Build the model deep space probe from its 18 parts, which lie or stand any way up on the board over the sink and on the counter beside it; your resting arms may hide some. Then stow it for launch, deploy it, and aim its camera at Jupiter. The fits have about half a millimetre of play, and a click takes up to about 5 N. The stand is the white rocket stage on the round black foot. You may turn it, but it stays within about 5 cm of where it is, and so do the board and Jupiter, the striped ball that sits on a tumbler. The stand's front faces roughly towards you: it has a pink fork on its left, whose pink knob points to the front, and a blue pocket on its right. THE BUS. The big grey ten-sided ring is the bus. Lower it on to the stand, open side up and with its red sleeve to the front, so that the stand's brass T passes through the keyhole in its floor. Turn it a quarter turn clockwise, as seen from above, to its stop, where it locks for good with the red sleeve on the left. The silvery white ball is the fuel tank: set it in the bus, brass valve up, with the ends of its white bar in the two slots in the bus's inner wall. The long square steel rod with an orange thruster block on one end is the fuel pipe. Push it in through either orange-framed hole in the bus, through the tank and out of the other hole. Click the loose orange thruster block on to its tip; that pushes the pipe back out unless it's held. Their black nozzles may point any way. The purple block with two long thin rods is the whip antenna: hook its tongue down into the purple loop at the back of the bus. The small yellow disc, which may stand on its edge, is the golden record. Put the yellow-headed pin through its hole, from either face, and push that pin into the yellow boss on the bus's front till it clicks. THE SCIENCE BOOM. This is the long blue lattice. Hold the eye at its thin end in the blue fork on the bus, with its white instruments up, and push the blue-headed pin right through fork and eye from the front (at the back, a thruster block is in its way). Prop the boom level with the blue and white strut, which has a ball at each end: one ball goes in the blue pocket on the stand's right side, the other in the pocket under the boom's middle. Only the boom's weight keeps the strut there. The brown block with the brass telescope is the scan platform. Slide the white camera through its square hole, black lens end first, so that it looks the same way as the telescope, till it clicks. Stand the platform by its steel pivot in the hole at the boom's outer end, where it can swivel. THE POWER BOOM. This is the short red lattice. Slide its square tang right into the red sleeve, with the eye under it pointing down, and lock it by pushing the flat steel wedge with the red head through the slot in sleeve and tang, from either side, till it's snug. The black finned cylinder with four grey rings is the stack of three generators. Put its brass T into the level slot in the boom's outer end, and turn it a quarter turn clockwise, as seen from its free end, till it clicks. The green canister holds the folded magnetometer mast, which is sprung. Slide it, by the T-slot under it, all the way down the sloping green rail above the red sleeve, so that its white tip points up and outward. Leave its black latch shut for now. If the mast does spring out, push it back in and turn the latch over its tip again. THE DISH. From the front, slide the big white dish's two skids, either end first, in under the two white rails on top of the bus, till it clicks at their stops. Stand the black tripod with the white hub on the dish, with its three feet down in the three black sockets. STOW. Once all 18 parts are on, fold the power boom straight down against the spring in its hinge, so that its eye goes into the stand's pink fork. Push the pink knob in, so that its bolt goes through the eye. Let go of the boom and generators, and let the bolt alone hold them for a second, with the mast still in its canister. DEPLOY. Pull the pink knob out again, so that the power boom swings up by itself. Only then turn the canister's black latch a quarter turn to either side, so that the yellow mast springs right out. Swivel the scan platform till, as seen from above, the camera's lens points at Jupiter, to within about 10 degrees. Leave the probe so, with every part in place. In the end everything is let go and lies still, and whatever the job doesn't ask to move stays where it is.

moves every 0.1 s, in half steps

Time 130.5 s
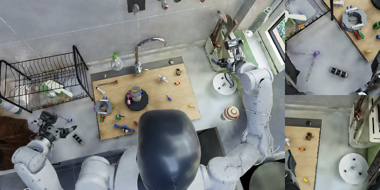C571 R599726373478557579596499527121e629738267 L400752298528559576593502464121e414753193

R500500500500500500460 L517480508498498501460
R500500500500500500460 L531460516496496500460
R500500500500500500460e518478487 L551436525497494502460e446444493
R500500500500500500460e523472484 L560424529494492501460e432428500
R508500498499502498462 L564426528491494505464
